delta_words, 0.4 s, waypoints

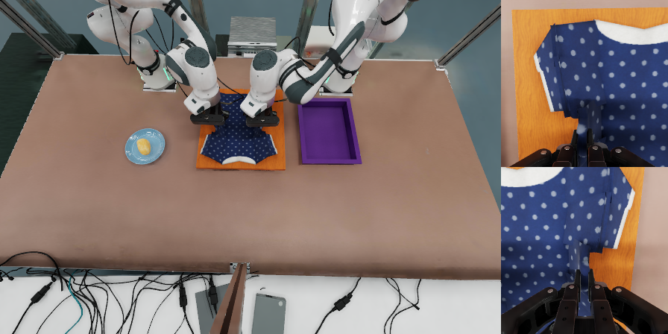R -154 773 467, -1 100 -2, -100 0 3, 12. L 45 772 461, 1 100 -1, -100 1 0, 12. Camera 932, 0 95 32, 100 0 0

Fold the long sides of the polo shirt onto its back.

R right 34 up 17 away 7 tipaway 1 ccw 1 tipright 8 close 12 L left 30 up 17 away 6 tipaway 1 cw 1 tipleft 9 close 12
